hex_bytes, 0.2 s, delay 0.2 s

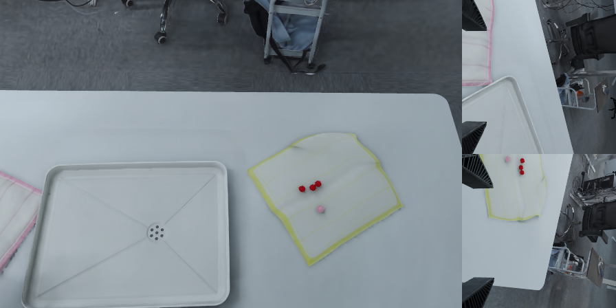R 436 617 222, -30 56 77, 93 0 36, 108. L -437 620 225, 31 57 76, 92 2 -39, 108. Camera 784, 0 88 47, 100 0 0

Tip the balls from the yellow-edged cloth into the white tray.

8027FE8058008008001378478F28937F881E802131
